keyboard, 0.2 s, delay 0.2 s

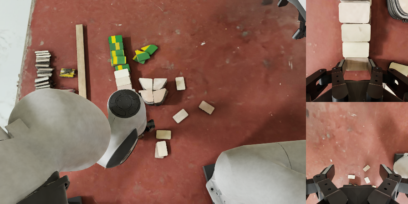R 323 609 401, 1 100 -2, 23 -2 -97, 85. L -61 938 195, 0 100 0, 97 0 23, 44. Camera 966, 0 95 31, 100 0 0

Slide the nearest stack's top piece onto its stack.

L> z40
